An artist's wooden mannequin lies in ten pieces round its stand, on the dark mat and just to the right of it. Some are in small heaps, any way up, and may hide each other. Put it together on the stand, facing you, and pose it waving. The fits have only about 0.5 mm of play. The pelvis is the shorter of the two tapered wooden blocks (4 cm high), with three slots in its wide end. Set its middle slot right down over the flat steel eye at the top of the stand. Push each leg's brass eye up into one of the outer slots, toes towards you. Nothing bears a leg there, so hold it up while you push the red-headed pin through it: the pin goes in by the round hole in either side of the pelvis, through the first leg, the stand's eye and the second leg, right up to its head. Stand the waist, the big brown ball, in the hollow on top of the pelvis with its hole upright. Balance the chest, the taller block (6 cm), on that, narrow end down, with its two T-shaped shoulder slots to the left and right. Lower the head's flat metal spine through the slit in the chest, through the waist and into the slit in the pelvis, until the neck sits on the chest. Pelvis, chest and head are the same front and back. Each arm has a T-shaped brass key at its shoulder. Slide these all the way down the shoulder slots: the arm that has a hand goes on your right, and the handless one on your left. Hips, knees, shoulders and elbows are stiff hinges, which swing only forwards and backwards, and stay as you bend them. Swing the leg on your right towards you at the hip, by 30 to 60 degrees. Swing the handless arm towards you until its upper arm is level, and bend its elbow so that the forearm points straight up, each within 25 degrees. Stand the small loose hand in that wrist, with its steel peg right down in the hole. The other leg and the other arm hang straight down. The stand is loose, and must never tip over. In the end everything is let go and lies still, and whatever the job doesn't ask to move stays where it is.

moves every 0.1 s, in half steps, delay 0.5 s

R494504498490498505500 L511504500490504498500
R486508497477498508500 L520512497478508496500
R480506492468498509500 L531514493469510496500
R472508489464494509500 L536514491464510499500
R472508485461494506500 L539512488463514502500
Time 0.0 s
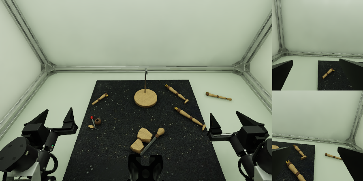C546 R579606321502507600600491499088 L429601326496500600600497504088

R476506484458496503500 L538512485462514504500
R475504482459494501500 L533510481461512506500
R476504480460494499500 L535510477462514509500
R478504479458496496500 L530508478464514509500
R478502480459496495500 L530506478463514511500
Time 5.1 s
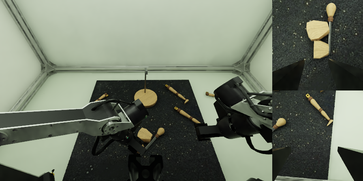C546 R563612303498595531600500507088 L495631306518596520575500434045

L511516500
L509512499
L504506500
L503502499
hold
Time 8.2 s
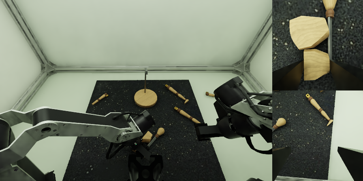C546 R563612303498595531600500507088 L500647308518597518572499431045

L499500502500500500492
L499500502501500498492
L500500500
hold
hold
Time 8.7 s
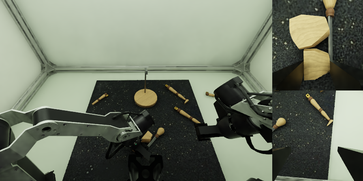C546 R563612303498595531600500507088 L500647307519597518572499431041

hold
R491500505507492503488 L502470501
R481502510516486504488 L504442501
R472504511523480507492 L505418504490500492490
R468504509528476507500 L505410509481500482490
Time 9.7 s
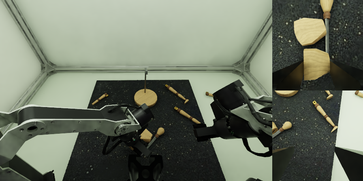C546 R558612306490590542598502518076 L499637307521597509571491430041

R460500508530474512500 L510460517479496466490
R458498509530476512500 L518460520481494467490
R457500507529476514500 L532462523482496465490
R457500507530474512500 L541462527484498464490
R458502507528476511500 L550466531483498466490
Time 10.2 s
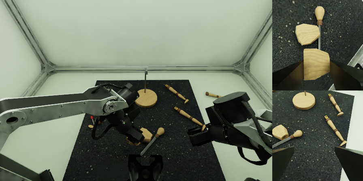C546 R551612309477579557594503534076 L498628308540591491567464435041

R461502506528476511500 L557468531483498466490
R462502504528476511500 L566470530482500465490
R469502503527480508500 L563476525482502469490
R482504502517486505500 L543486517488502480490
R484504498516488504500 L535488514490504483490
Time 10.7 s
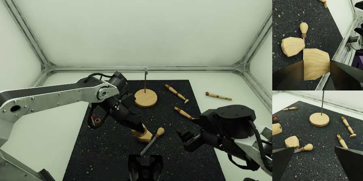C546 R540611312457559568585501553076 L505618313566572478552435445041

R485500500517488505500 L537484510487506480490
R486502499516488502500 L538484513488506480490
R490504498512492503500 L527492508492504488490
R490506505510494502500 L515496506495502496490
R486508507508494501500 L506496500
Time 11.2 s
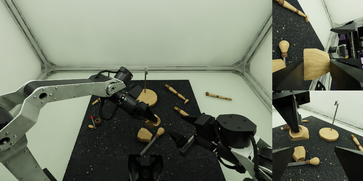C546 R533610313443543570576495565076 L517613317579553470536420453041

R486512507504496500500 L504496500
R489514506503496497500 L503496499
R487514506505496498500 L503496497
R487512506504494500500 L503496497
R488514504503496499500 L503498499
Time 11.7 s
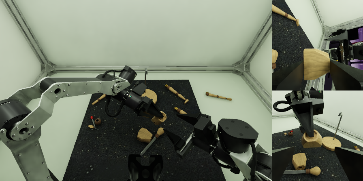C546 R529608314436531570571489570076 L522611320583542465525413457041

R495514502
R500512500
R501508498
R501504498
R501504498
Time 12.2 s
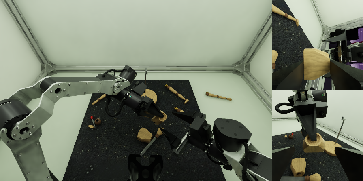C546 R526609316434527570569486571076 L522610320583542464525413457041

R502504501
hold
hold
hold
hold
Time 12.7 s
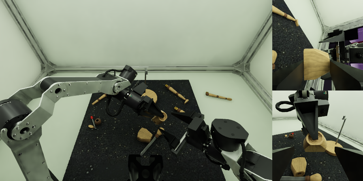C546 R526610316434527570569486571076 L523610320583542464525413457041

hold
R491502512
R483506521
R480512524499502497500
R481512521
R484510518
R489506511
R489504511
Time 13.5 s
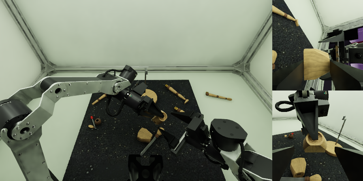C546 R525610318433526570569486571076 L523610320583542464525413457041

R489502511
R492500510
R492502510
R489500511
R491500507
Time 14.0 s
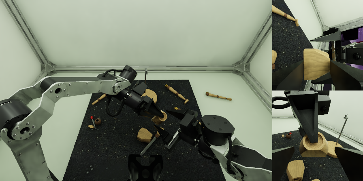C546 R522612321435528570569485570076 L523610320583542464525413457041

R496500505500502500492
R497498503501500503492
R497496501501500503484
R498498499500500500484
R500500500500500500484
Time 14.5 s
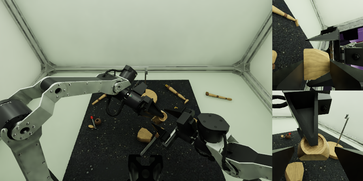C546 R520613323435528570569485570076 L523610320583542464525413457040

R500498500500500500484
R499498502500500500484
R499498502500500500484
R499498502500500500492
R499496502500500500492
